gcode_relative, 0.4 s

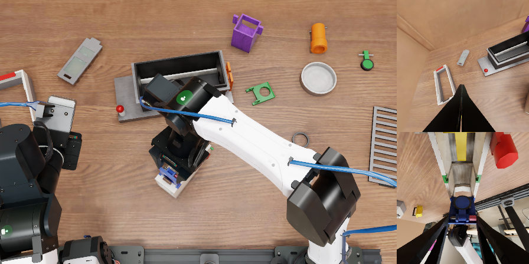R 187 87 137, -38 29 -88, -61 -79 0, 48. L 254 292 262, 81 12 -57, -9 -94 -34, 0. Camera 28 35 895, 31 -1 -95, 0 -100 1

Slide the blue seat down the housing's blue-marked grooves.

T1 G91 G1 X-0.6 Y0.8 Z-4.6 A0.0 B0.0 C0.0 S5.0
